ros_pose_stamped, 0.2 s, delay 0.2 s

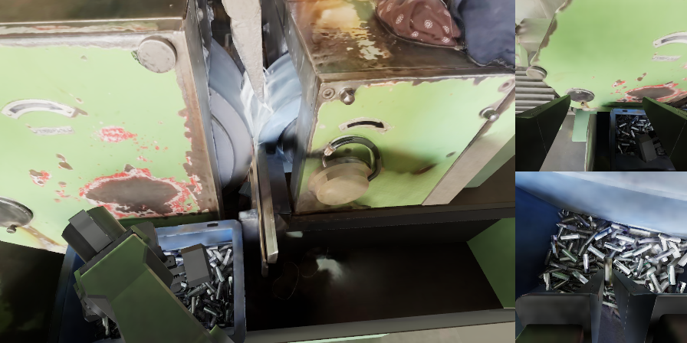R 341 66 121, 28 16 -95, 27 -96 -8, 7. L 354 250 411, 78 -1 -63, -1 -100 1, 86. Camera 179 -101 640, 60 -5 -80, -8 -100 0
right_pose: {position: {x: 0.3410, y: 0.0663, z: 0.1209}, orientation: {x: -0.978, y: -0.130, z: -0.153, w: 0.061}}
right_gripper: {position: 0.0075}
left_pose: {position: {x: 0.3537, y: 0.2497, z: 0.4111}, orientation: {x: 0.901, y: -0.002, z: 0.433, w: 0.005}}
left_gripper: {position: 0.0860}

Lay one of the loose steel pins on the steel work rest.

right_pose: {position: {x: 0.3472, y: 0.0203, z: 0.2158}, orientation: {x: -0.981, y: -0.091, z: -0.171, w: -0.007}}
right_gripper: {position: 0.0000}
left_pose: {position: {x: 0.3537, y: 0.2497, z: 0.4111}, orientation: {x: 0.901, y: -0.002, z: 0.434, w: 0.005}}
